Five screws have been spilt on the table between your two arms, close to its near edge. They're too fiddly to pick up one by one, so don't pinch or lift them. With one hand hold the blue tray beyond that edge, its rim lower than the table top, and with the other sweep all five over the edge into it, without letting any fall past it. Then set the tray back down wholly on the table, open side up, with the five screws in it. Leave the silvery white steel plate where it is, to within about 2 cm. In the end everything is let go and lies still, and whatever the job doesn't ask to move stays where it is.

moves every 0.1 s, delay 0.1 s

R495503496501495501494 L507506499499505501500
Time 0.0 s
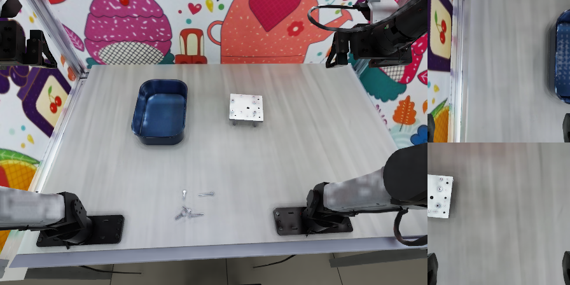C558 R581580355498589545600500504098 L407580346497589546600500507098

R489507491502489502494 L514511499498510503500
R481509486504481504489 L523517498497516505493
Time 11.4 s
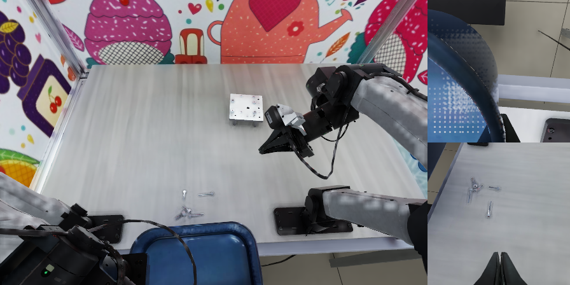C558 R532611314423562483477499597006 L467630249508600501401508492003

R477512498494499503516 L503515469
R469516500492499505518 L503527474
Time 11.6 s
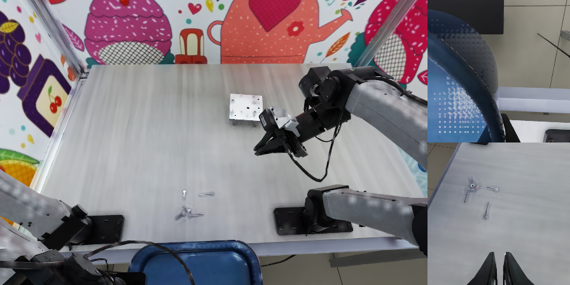C558 R528614316423561483474495596017 L468630242508600499400508495003

R465518498489499506509 L501535477
R464520496486499505521 L496544490504499502498
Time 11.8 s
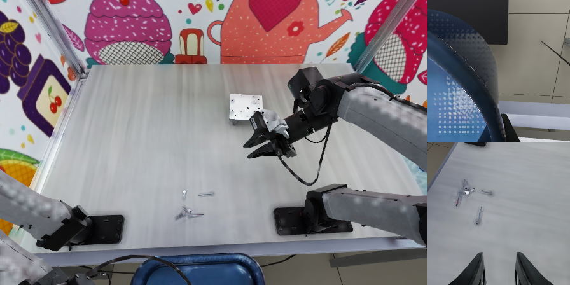C558 R522617317421559481471491595026 L470633236511599497401511494003

R464521495485499505521 L492552502505499504498
R463521495485499504510 L489556510506499504498
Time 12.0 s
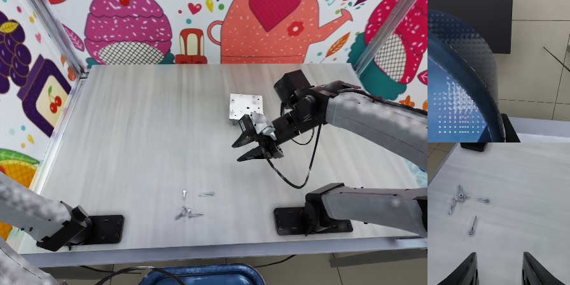C558 R516621318420556479469491595046 L471640234511599496401511493003

R475516494486500502500 L489544510506500504498
R475516494486500501520 L488544511506500504498
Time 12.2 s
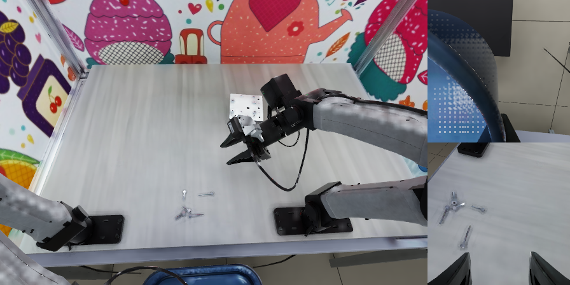C558 R510624318419553476468494595046 L471646234510599497401510493003

R470518497489499503520 L491547509505501503498
R465523496488497503511 L489554511506501504498
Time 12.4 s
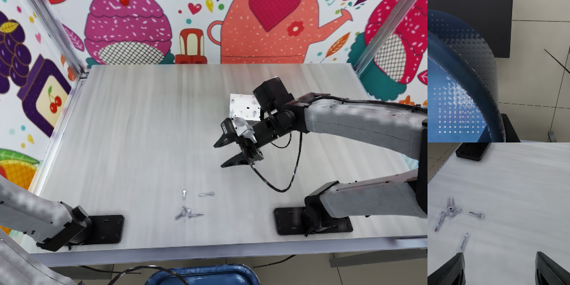C558 R505626319417550475467491594065 L472651233512599495401512492003

R477520493487498500500 L486544514507501505498
R477520494487498500521 L486543514507501505498
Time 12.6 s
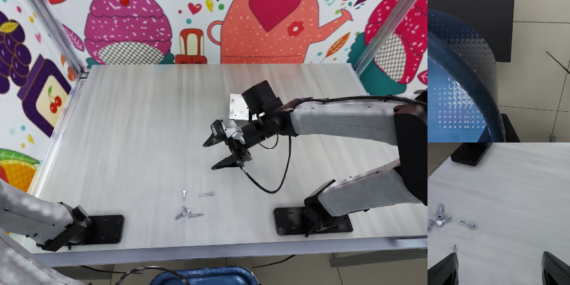C558 R500630319417548472465495594066 L471658234510599497401510493003

R472520497490497503520 L488546511505501503498
R466525496489496503510 L487553512505501504498
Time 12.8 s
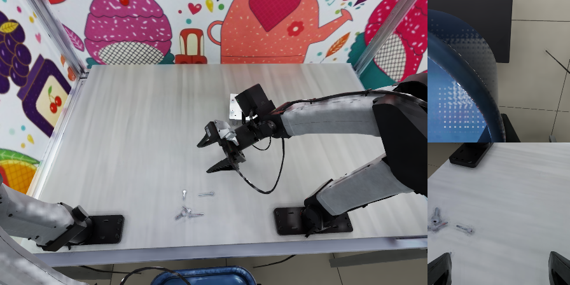C558 R497631319416546471465494593081 L472662233511599496401511492003

R477520494489497501500 L483543516507501505498
R480523495490498500511 L483534524507501505498
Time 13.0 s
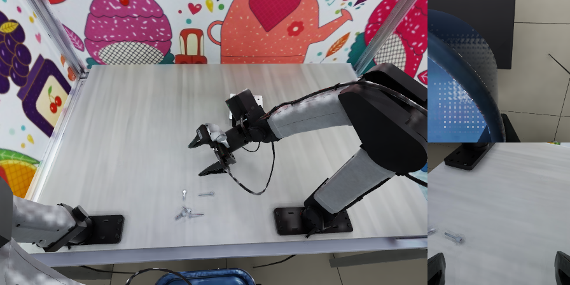C558 R491637319416543467462497592086 L471670233510599497401510493003

R479525499493498502511 L486529528505501503498
R480531497492497500506 L486529531505502503498
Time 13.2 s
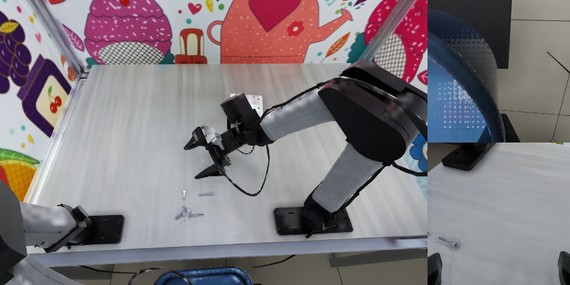C558 R487640320415540467462495592097 L472673234512599496401511492003

R487527496492498499500 L484523537506502504498
R490517499495499500500 L483516538506503505498
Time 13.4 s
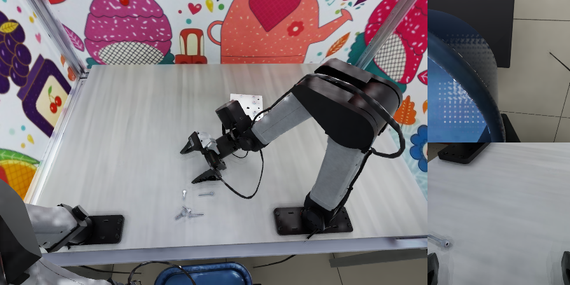C558 R486647319416540464461499592097 L471676238511599497401511491003

R492511500496499500500 L485511535505503504498
R494510499496499500500 L488508528503503503498
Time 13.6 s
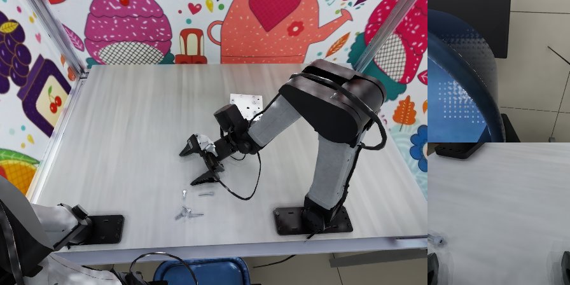C558 R486648319416540464461500592097 L470678243509600499401509491003

R494507499497499500500 L489505520502504502498
R494506499 L490504517502504501498
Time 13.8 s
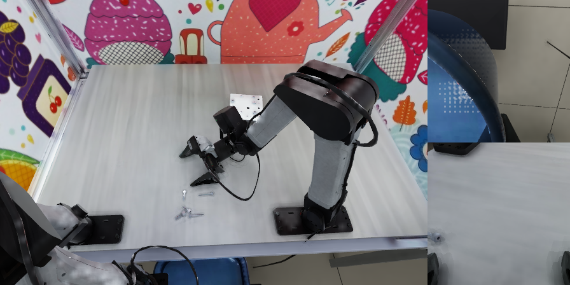C558 R485650319416540464461500592097 L470678246509600500401509491003

R495506499 L489504516502503501498
R495507499 L489504517502503502498
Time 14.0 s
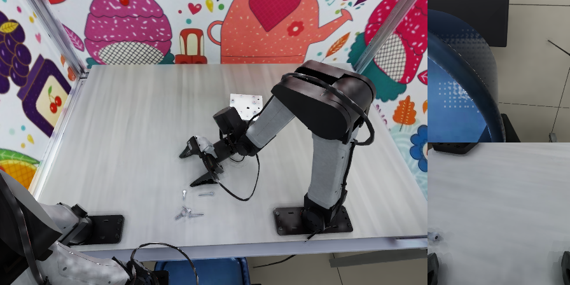C558 R485650319415540464461500592097 L470678247509600500401509492003

R496508499 L489504517502502502498
R496510500 L489504517502503502498
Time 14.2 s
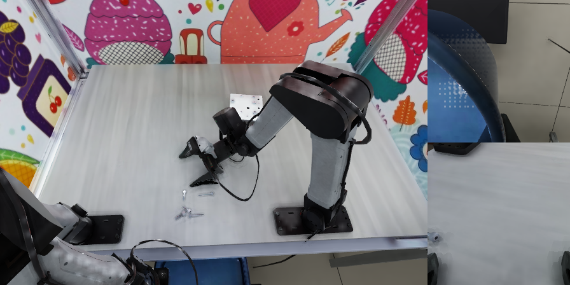C558 R485650319415539463460500592097 L470678248509600500401509492003

R497511500 L488505515501503502498
R497510500 L488505512501503502498
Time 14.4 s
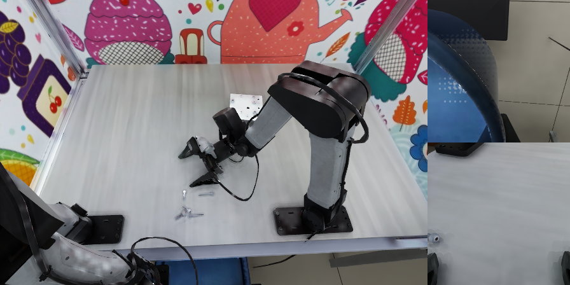C558 R485650319415537462460500591097 L470678250509600500401509492003

R498511501499501497500 L488504509501502502498
R498511501499501497500 L489504508501502502498
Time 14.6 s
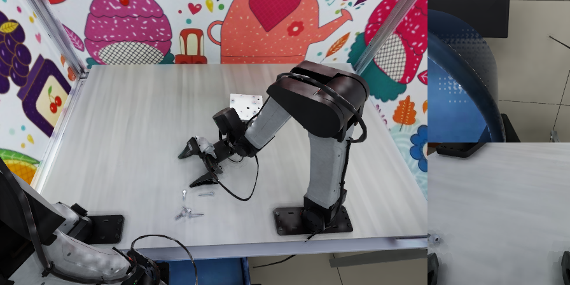C558 R485650319415537462459500591097 L470678251509600500401509493003

R498511501499501497500 L489504508
R498511501499501497500 L488505508502502502498
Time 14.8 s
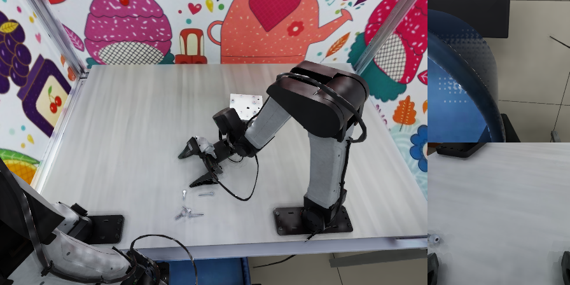C558 R484650318415536462459500591097 L469678251509600500401509493003

R499510501499501497500 L490504506
R500510500499501497500 L495502503
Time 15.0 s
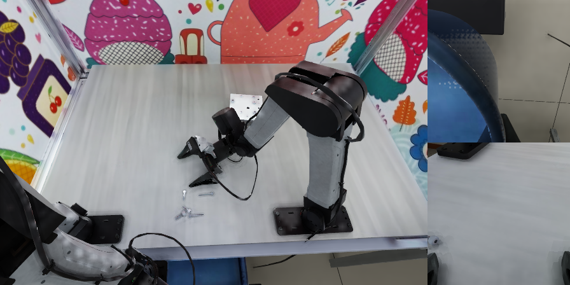C558 R484650319415536461458500591097 L467679252508600501401508494003

R501510500499502496500 L498501501
R502510500499502496500
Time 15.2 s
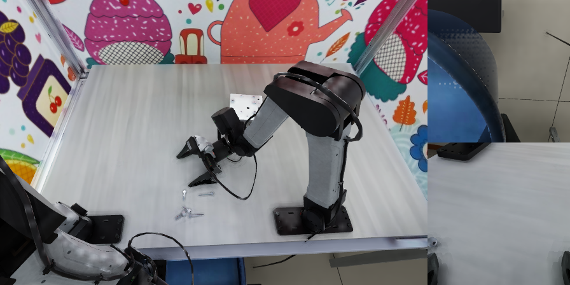C558 R484650319415535461458500591097 L467679253508600501400508494003

R502510500499502496500
R502510500499502496500
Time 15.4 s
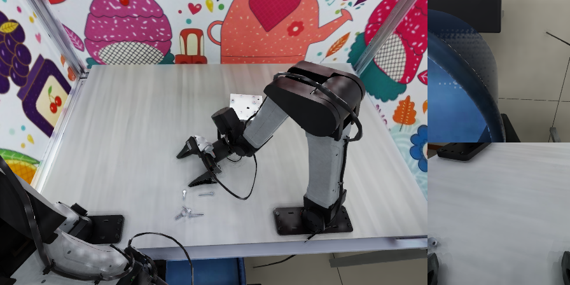C558 R484650319415535461458500591097 L467679253508600501400508494003

R502510500500502496500
R502510500500502496500
R503506499499502496500
R504501498499502496500
R505499494500502496500
R505496490500502497500
R506496477
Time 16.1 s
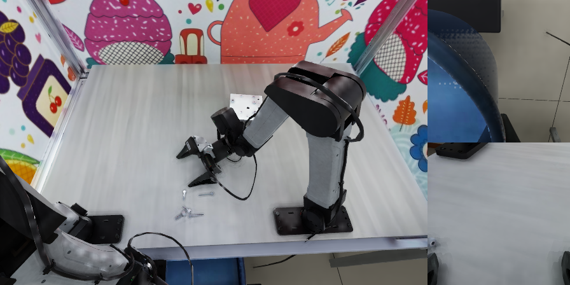C558 R484650318415537462459500591097 L467679253508600501400508494003

R507496465
R506496459
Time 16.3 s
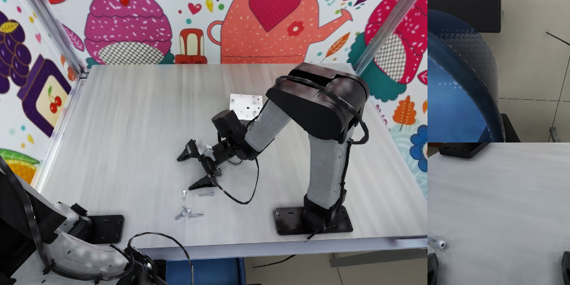C558 R484650315415537462459500591097 L467679253508600501400508494003

R506497459498501497500
R505496461498502498500
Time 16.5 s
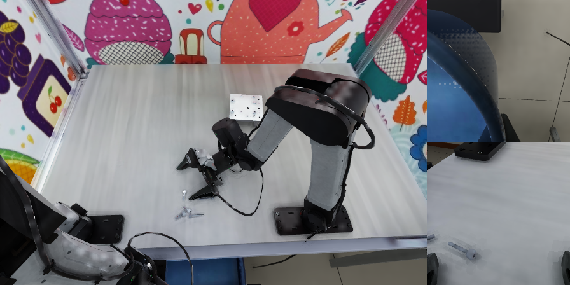C558 R485650306416538460457500590097 L467679253508600501400508494003

R505496462498503498500
R506496462498503498500
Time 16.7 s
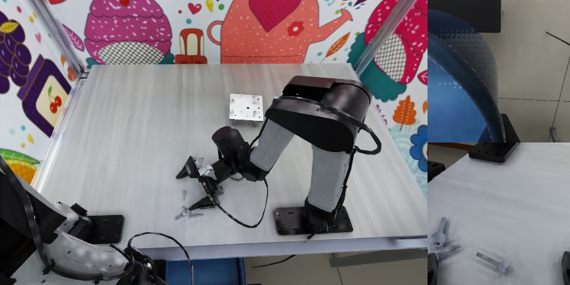C558 R485650299416538460457500590097 L467679253508600501400508494003

R506496463498504498500
R505496464498504498500
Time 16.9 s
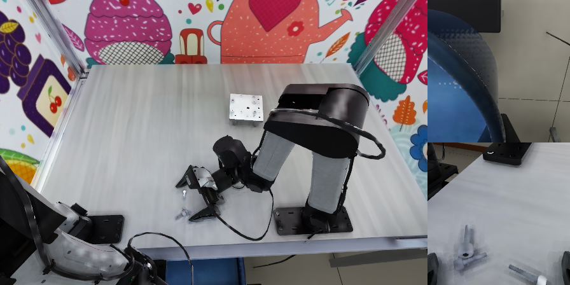C558 R486650292417538460457500590097 L467679253508600501400508494003

R505497465498504498500
R504496466499504499500
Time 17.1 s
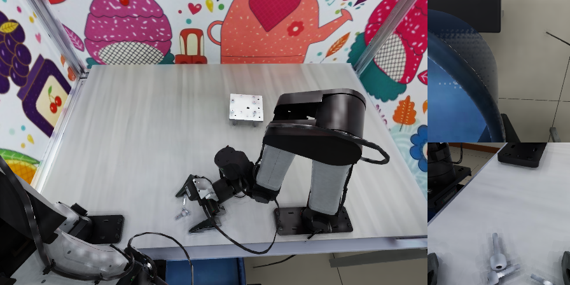C558 R486650285417539461457500590097 L467679253508600501400508494003

R504497466498504499500
R504497466498504499500
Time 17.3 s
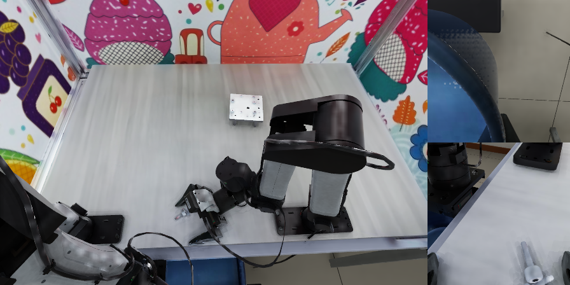C558 R487650278417539461457499590097 L467679253508600501400508494003

R503498467498504499500
R502496468498504499500
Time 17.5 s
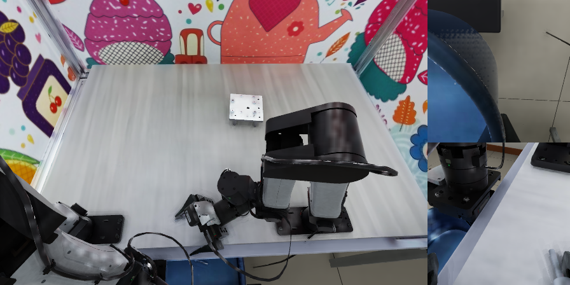C558 R487650271417540460456499590097 L467679253508600501400508494003

R502496468498504499500
R502496468497505500500
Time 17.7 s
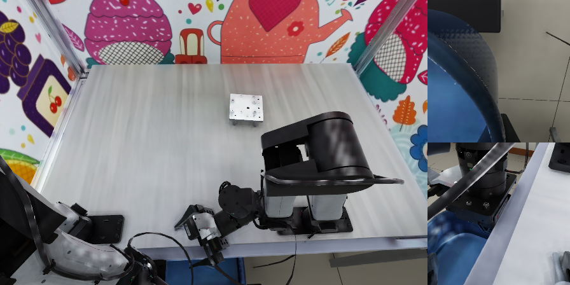C558 R487651265418541461456498590097 L467679253508600501400508494003

R503496467497505500500
R502496469497505500500
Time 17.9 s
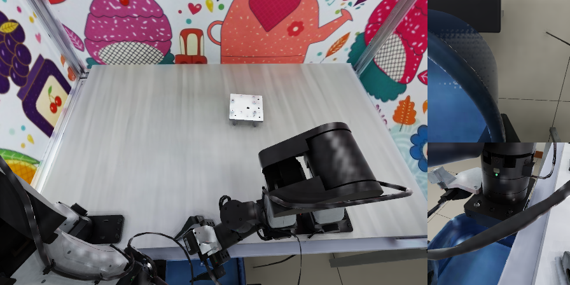C558 R488651258418540460456498590097 L467679253508600501400508494003

R501496469497505500500
R498483476497505500500
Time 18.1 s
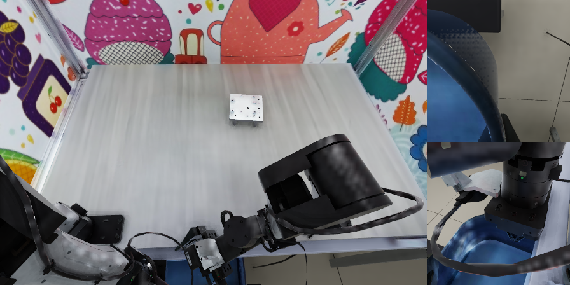C558 R489651253418541460456498590097 L467679253508600501400508494003

R496470482497505500500
R503457507496505501500
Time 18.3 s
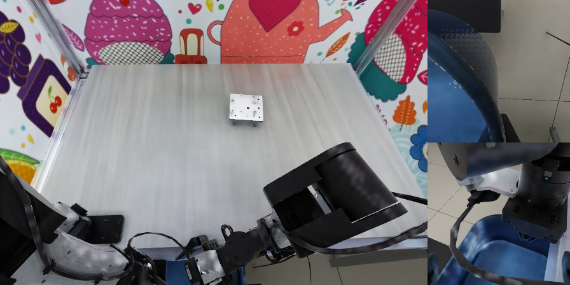C558 R491652249420547463457498590097 L467679253508600501400508494003

R506446526494505505500
R509450537494505507500
